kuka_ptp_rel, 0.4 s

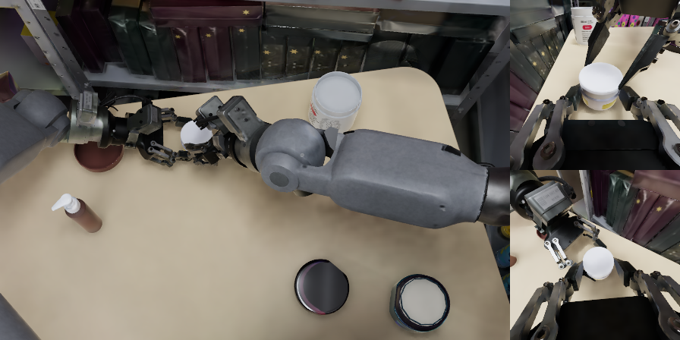R joints 11 78 -66 89 90 -32 26, 492 243 53, 36 58 -73, 85 -53 0, 58. L joints 159 36 -77 -63 -81 -38 56, 497 241 17, 20 -88 -43, -98 -22 0, 60. Camera 97 78 928, 36 5 -93, 14 -99 0

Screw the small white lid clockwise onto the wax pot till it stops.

R: PTP_REL {A1 -2.98, A2 5.33, A3 0.97, A4 1.48, A5 11.86, A6 7.92, A7 24.20}
R: GRIP(44.5)
L: PTP_REL {A1 -1.16, A2 -2.84, A3 1.11, A4 -5.28, A5 2.04, A6 1.15, A7 -7.26}
L: GRIP(56.3)
